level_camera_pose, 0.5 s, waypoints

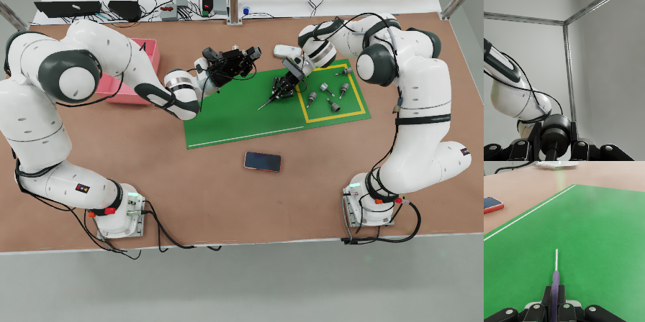R 158 1001 652, -70 44 -56, -62 0 78, 10. L 46 653 601, 82 -54 17, -53 -84 -12, 32. Camera 1018, 1 95 31, 100 -1 0
R540750413430544444438500578010 L512663400582446517447416488032

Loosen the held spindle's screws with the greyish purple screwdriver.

R540750412430544444437500578000 L512663400582446517447416488000
